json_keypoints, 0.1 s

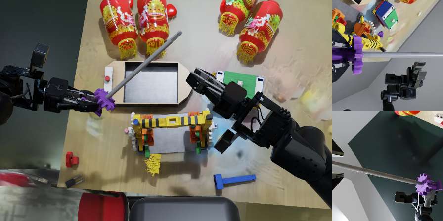R 423 -52 408, 60 80 -3, -56 44 70, 26. L 385 212 308, -16 -96 -25, -76 -4 65, 23. Camera 155 20 1162, 24 0 -97, 0 -100 0
{"right": {"points": [351.4, -148.1, 411.1, 436.0, -62.1, 392.0, 410.1, -41.7, 423.9]}, "left": {"points": [403.7, 326.4, 337.7, 368.6, 210.8, 321.7, 401.3, 212.6, 294.0]}}

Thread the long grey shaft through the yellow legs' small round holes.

{"right": {"points": [351.2, -147.9, 411.2, 436.3, -62.3, 391.6, 409.8, -41.4, 424.2]}, "left": {"points": [407.9, 356.4, 345.0, 375.4, 245.5, 311.3, 391.0, 246.5, 298.8]}}
